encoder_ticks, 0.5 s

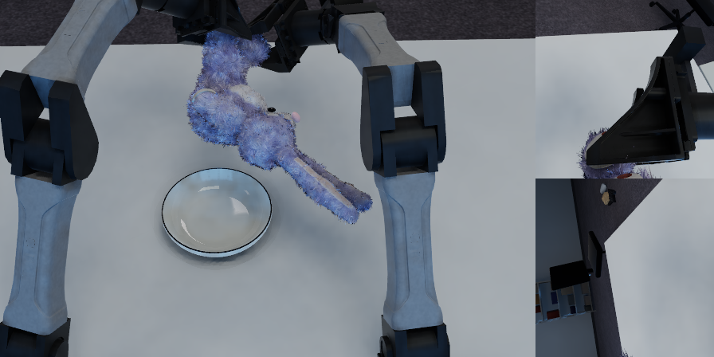R joints 8 129 114 -22 -50 60, 522 -18 197, 40 83 -38, -16 -35 -92, 48. L joints -16 126 134 -49 33 -17, 487 -1 240, 45 -70 -56, -41 -72 56, 62. Camera -416 -58 913, 67 0 -74, 0 -100 0
2139,3518,3350,1800,1481,2728,48,1862,3480,3567,1485,2421,1859,62

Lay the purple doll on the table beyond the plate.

2139,3515,3348,1797,1474,2726,5,1871,3454,3541,1483,2427,1866,74
